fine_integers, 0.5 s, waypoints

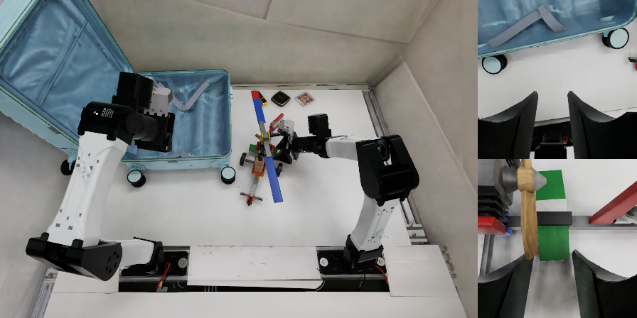R 393 -104 32, 25 84 -48, 96 -29 -2, 46. L 269 252 273, 51 -10 -86, -19 -98 0, 36. Camera -115 39 850, 51 0 -86, -1 -100 -1
39285,-10366,3195,-18299,-13430,-10731,4643,26882,25171,27316,29636,-2860,8275,3563

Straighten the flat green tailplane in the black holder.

38909,-10373,3102,-18320,-13400,-10635,4572,26827,25166,27378,29642,-2848,8303,3606
